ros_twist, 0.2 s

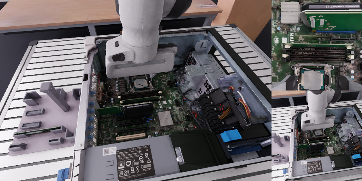R 317 171 97, 0 1 -100, 60 -80 -1, 54. Camera 576 294 434, -51 -27 -82, -47 88 0

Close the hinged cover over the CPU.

twist: {linear: {x: 0.023, y: -0.029, z: -0.057}, angular: {x: -0.07, y: -0.05, z: 0.02}}
gripper: {position: 0.032}
